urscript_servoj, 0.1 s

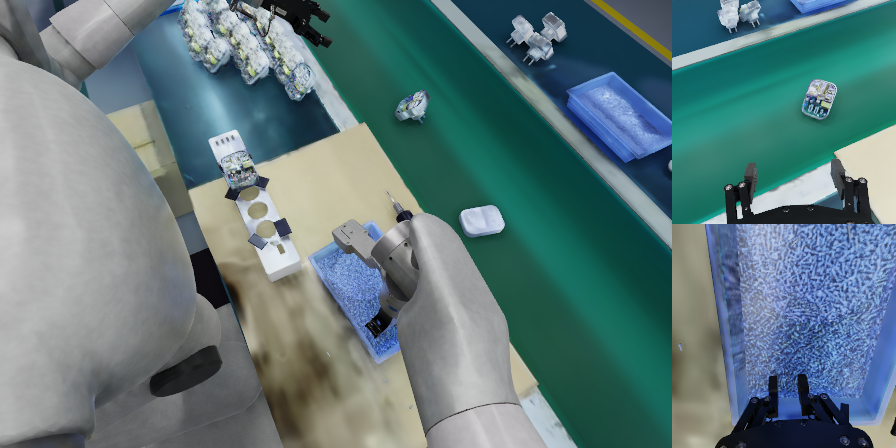R joints 74 41 -104 -109 12 58 53, 317 -122 51, 0 0 -100, 98 18 0, 18. L joints 8 44 -24 -96 -19 38 -48, 466 435 194, 77 -29 -57, -37 -93 -3, 71. Camera 170 -223 701, 21 42 -88, 90 -44 0
servoj([1.2867, 0.7119, -1.8103, -1.9032, 0.2175, 1.0100, 0.9275]) # right
rq_move(189) # right
servoj([0.1475, 0.7722, -0.4261, -1.6840, -0.3311, 0.6700, -0.8302]) # left
rq_move(0) # left

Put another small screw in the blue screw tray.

servoj([1.3451, 0.7288, -1.8036, -1.9434, 0.2242, 1.0290, 0.9687]) # right
rq_move(188) # right
